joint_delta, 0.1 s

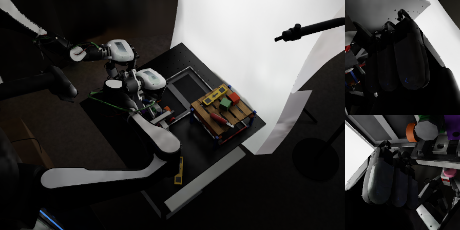R joints -15 -97 56 -75 -72 35, 408 63 79, 1 53 -85, -100 9 4, 87, tips 32 127 72, 34 14 80, 23 74 6, 39 72 -7, 54 70 -20. L joints 44 -47 48 121 32 -75, 420 204 47, -4 -57 -82, 100 -9 1, 17, tips 36 -95 72, 35 -52 75, 19 -74 13, 34 -73 -1, 48 -73 -14. Camera 27 -540 1142, 33 39 -86, 76 -65 0

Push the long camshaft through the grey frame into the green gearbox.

R472492513473514517506t500500500i500500500 L500500500500500500483r500500500
